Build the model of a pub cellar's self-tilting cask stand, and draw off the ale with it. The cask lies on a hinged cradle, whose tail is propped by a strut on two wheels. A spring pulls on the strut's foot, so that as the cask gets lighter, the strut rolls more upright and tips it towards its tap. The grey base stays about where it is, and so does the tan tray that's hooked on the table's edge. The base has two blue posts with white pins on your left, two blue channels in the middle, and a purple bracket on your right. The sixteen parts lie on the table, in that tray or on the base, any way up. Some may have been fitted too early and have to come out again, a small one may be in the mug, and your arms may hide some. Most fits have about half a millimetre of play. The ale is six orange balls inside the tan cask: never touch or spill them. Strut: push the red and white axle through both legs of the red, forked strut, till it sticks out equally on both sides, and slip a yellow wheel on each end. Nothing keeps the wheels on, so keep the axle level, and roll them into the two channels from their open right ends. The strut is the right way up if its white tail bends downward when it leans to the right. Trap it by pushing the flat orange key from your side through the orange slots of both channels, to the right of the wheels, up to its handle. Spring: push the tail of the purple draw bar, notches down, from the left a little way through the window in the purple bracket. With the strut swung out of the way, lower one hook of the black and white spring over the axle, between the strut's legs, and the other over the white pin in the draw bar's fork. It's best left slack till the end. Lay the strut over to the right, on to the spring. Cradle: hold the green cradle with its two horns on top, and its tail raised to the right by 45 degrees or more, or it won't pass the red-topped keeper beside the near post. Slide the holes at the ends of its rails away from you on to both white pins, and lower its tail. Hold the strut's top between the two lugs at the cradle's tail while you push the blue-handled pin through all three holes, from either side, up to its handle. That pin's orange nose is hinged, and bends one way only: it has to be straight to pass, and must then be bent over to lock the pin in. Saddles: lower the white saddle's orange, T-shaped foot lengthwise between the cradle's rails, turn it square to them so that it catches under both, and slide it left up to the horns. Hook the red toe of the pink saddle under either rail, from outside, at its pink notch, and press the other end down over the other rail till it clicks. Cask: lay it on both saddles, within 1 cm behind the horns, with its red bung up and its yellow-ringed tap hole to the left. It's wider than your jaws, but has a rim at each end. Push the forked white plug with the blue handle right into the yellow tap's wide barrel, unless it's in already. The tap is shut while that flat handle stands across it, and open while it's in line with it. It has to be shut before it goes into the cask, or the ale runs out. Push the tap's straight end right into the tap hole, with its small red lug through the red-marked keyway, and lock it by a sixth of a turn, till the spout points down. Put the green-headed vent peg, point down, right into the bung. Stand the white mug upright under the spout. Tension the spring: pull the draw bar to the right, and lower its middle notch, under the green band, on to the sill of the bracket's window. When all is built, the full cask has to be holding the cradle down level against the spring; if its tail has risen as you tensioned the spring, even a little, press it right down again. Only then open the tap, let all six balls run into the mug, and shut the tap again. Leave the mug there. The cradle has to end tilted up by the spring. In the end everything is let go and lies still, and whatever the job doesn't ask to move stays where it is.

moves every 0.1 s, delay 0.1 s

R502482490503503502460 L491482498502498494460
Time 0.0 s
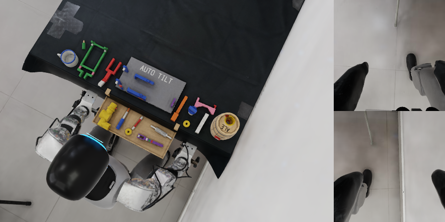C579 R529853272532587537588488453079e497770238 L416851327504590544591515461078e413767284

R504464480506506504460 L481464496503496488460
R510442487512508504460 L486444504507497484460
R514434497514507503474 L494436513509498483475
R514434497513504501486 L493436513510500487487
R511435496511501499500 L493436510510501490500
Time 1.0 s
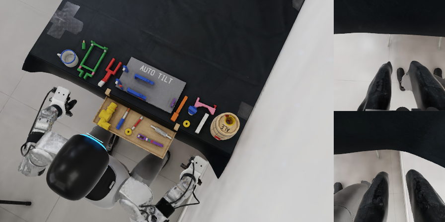C579 R533809261531578555586501450021e488764207 L407808326528577558591498459021e391759257

R502436508510493494500 L506437508511507496500
R497439516510491494500 L515440508511509495500
R494442522510489494500 L521442509511511495500
R489448529510487495500 L529448509511513495500
R487452534511486495500 L534452509511513495500
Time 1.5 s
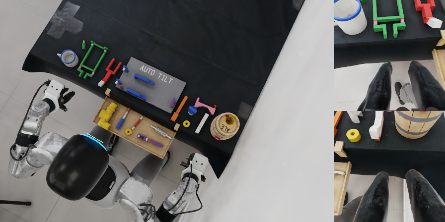C579 R531784270527565571593501464021e493762206 L415783329543565563584497445021e386755258

R485456536510486496500 L537456509510514495500
R484459536510486496500 L537457508509514495500
R489475520505491498500e520499514 L522473505506508497500
R495491505501497499500e509496502 L507488501503503499500
R500499497 L497498500
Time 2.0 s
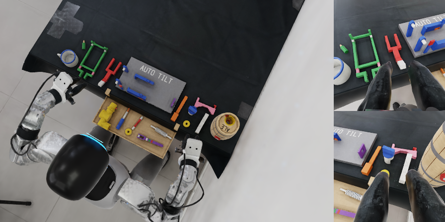C579 R525770283515555582598501481021e502764214 L429769332559554560573498431021e386756266

R502498498 L496498501
R502498499 L496498501
R503498499 L496498501
R502498499 L497498501
L498498501
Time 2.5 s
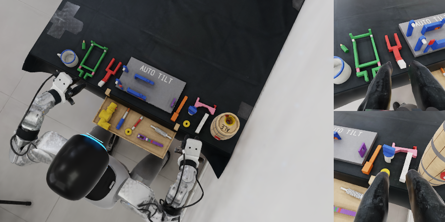C579 R525769282516555582598501480021e502763213 L428769332558554561573499432021e386756266

hold
hold
hold
hold
R508500495497497501500 L506512502497496502513
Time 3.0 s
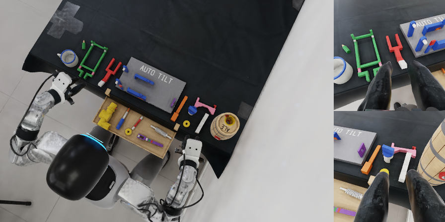C579 R525769282516555582598501480021e504762212 L428769332558553561573499432021e387757267

R517501490494495501500 L512524504495493504514
R524501487492494502500 L517534504492491505509
R525501487493495502500 L516537502491491507500
R519500491496498502500 L510528500493494505500
R511500495 L509525500494495505500
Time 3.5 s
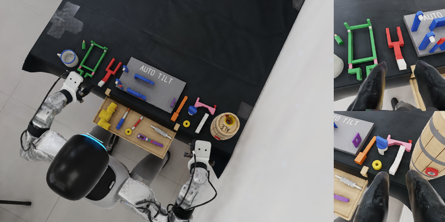C579 R533769278508563577599501489021e510755209 L434779334548562562580498440034e392762270

R506500498e501495496 L509522501495495504500
R505500498e501494496 L511521502495495503500
R503499499 L508517500496496503500e507504505
R502499500 L507514500497497503500e505502505
R502499499 L509511499497499501500
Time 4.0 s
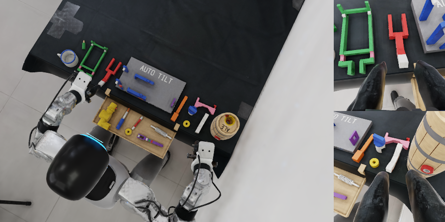C579 R534769278508563577599501489021e510753208 L435787335539568562585500447034e397765272

L510509500498499500500
L509508500
L508506500498499500500
L507505501
L506506500499499501500
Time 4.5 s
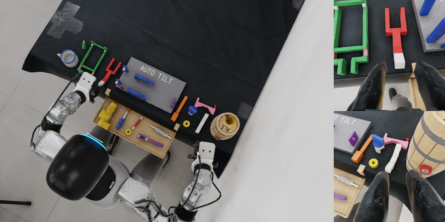C579 R534769277509563577599501488021e510753208 L438790335538570561586498449034e399765273

L505506500
L506503500499499500500
L506501500
L505501499e499499502
L503500500e497498502
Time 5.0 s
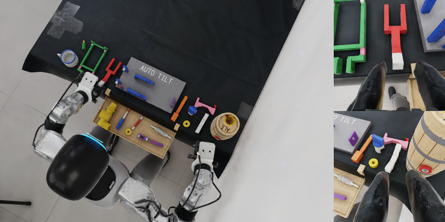C579 R534769277509563577599501488021e510753208 L438792336534571561587500451034e400766274

L506499499
L506500499
L504500499
L502500500
hold
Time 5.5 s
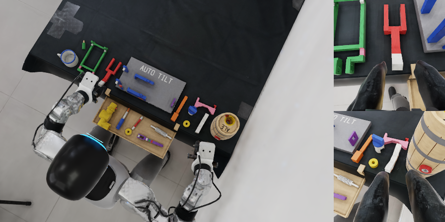C579 R534769277509563577599501488021e510753208 L439792335536571561587499450034e400766274

hold
hold
hold
L502505504
L504510506
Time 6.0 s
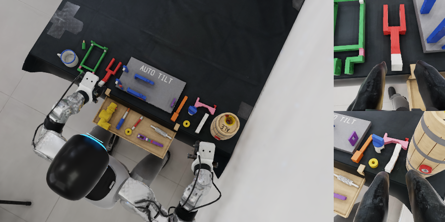C579 R534769277509563577599501488021e510753208 L439792336536571560587498450034e400766275

L504512508501501501500
L502511507
L501509506
L501505504
L501504504
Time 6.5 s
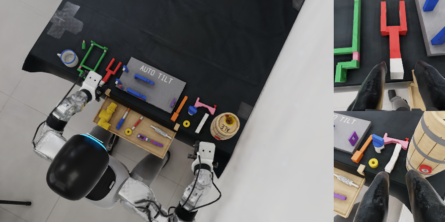C579 R534769277509563577599501488021e510753208 L441797338536571560586499450034e400766276

L501504504
L500505504
L500504504
L501504504
L500503504
